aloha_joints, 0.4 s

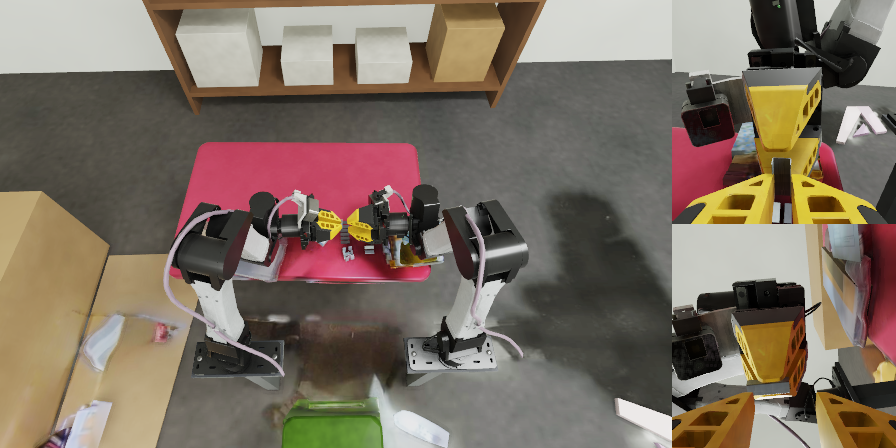R joints 11 106 32 57 -77 81, 287 -28 132, 3 100 -5, -12 -5 -99, 31. L joints -15 108 31 72 74 0, 285 11 140, 2 -100 -3, -100 -2 8, 7. Camera -151 13 910, 49 0 -87, -2 -100 -1
[-0.259, 1.886, 0.550, 1.257, 1.295, -0.002, 0.08, 0.197, 1.843, 0.562, 1.000, -1.340, 1.418, 0.33]

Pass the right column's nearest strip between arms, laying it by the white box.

[-0.228, 1.548, 0.506, 0.556, 1.134, 0.259, 0.00, 0.168, 1.639, 0.852, -0.344, -1.185, 0.482, 0.33]
